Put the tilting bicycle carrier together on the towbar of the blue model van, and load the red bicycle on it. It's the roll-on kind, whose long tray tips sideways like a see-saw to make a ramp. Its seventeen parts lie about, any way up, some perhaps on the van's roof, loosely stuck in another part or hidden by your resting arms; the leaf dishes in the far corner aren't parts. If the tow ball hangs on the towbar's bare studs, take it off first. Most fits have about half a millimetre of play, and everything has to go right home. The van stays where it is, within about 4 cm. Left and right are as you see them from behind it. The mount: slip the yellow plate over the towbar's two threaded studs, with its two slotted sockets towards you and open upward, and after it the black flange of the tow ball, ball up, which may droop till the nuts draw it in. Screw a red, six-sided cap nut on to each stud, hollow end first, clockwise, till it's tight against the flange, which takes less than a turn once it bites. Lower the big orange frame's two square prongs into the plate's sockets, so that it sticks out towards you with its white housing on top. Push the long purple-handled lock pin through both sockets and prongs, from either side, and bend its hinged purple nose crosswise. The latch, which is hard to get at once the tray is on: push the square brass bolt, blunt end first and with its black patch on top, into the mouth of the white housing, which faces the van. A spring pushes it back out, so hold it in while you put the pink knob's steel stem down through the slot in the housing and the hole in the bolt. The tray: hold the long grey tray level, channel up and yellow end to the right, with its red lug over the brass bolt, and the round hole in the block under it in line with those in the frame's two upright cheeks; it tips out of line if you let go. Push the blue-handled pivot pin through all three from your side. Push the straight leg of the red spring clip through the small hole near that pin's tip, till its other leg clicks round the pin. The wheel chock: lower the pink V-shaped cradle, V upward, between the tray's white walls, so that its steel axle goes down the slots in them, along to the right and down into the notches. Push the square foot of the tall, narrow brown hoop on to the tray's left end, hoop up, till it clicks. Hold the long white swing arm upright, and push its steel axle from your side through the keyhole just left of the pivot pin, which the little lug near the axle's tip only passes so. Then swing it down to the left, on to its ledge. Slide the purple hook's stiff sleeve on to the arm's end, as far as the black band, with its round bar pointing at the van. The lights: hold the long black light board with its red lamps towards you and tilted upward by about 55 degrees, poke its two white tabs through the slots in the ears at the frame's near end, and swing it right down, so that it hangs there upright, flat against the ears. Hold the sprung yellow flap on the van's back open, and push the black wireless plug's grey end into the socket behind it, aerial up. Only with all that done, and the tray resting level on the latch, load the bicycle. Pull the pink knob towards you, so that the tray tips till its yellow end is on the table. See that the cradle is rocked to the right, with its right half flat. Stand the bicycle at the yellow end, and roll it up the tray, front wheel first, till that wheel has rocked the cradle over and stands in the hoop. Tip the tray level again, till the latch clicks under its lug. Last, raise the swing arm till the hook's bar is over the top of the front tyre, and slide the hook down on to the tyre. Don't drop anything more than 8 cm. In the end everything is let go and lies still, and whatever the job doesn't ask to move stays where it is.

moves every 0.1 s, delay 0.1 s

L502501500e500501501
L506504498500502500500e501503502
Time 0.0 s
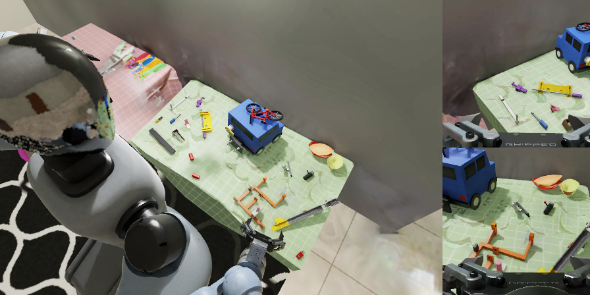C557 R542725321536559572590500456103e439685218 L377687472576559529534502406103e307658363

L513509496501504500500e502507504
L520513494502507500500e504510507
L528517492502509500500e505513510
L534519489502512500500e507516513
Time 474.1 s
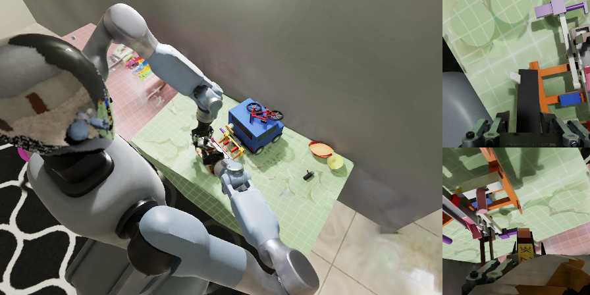C557 R482739406457550575410481462020e544679267 L477746411483598489589521540037e427608428

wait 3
L502490501
L504480502
L506474503
L506474502
L504485500e492496502
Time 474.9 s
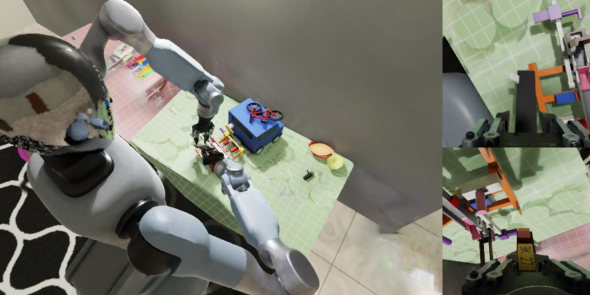C557 R482739406457551575410481462020e544679267 L478737412482598489589521540037e425605428

L502495499e495502503
L500500497
L500499498
L500499498
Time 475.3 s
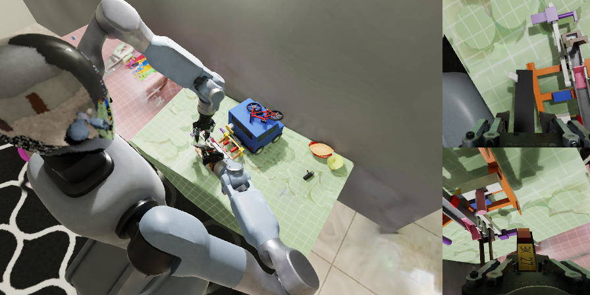C557 R482739406457551575410481462020e544679266 L479736412483598489589520540037e424604428

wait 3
R502498495497503507490
R505496490494506514490
R508495488493507515490
R508495489493507515490
R506498488493506515490 Le496505504
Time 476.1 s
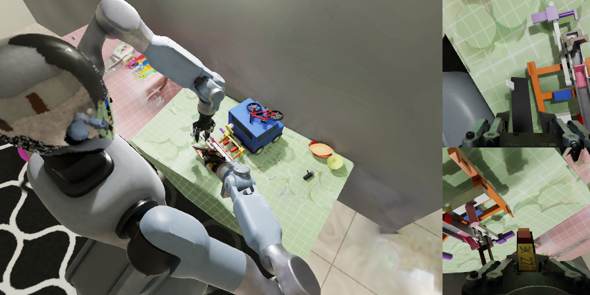C557 R483738401453548574414457473020e544678261 L479736412483598489589520540037e424604428

R506501487493507516490 Le495506505
R506504487492507516490
R505506488492507515490
R505508490493507515490 L504502497494500495500
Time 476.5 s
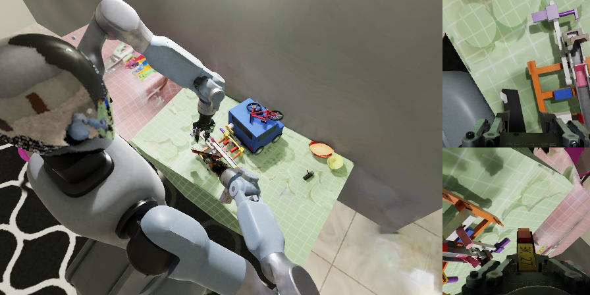C557 R484738396449545573425435487020e543677256 L479736412483598488589521540037e421606430

R503510489492507515490 L508504493487500490500
R503512490492508515490 L508510492485500489500
R502512492492507515490 L509513492485500489500
R501514493492507516490 L508515492485500489500
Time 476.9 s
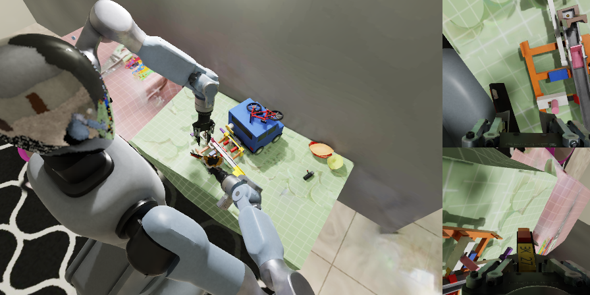C557 R483743391446540574445417504020e541678253 L483740407499594466593513534037e412614435

R502513494493508515490 L508516493486499488500
R499514495492507515490 L507516493486499489500
R499514496492507516490 L505516494485500489500
R499514497493507516490e491512497 L506517495485500489500
